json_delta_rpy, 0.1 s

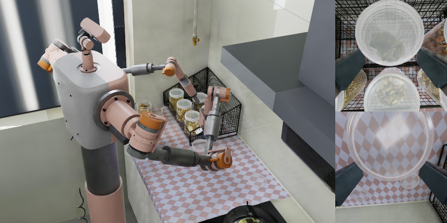R 471 -189 161, 0 0 -100, 36 93 0, 76. L 682 158 165, 47 -13 -87, -29 -96 -1, 72. Camera -549 -1267 1354, 49 67 -56, 81 -59 0

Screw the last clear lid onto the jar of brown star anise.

{"right": {"position": {"x": 0.0, "y": 1.6, "z": 2.0}, "rotation": {"roll": 0.2, "pitch": 0.1, "yaw": 0.3}, "grip": 0.90}, "left": {"position": {"x": 0.1, "y": -0.5, "z": 0.4}, "grip": 0.83}}
